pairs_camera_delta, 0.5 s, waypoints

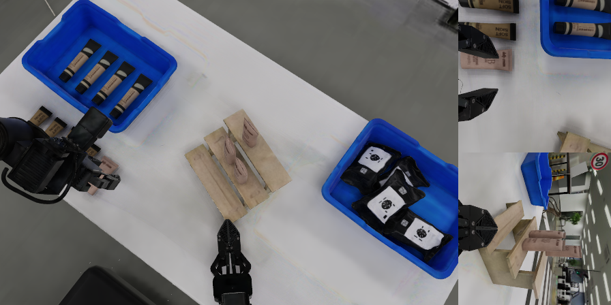R -3 163 965, -7 -88 47, 100 -7 3, 0. L -281 46 998, 16 10 98, 80 57 -18, 49. Camera 1027, 0 -30 -96

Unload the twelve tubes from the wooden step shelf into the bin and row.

R: position x=+0 y=+5 z=+7 rotation rx=-1.3 ry=-0.1 rz=+0.1 | L: position x=+111 y=+10 z=-43 rotation rx=+23.0 ry=+23.8 rz=-1.4 grip=+1
